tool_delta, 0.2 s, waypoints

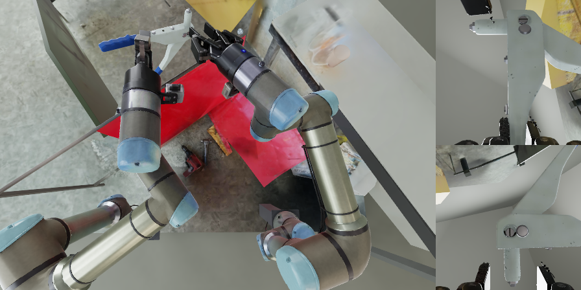R -37 412 354, -62 19 76, -77 -35 -53, 44. L -170 405 324, -9 19 98, -26 94 -20, 16. Camera 1568, 2 99 15, 100 -2 0

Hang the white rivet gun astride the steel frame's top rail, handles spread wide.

R499501496500500500499 L500500500500500500484
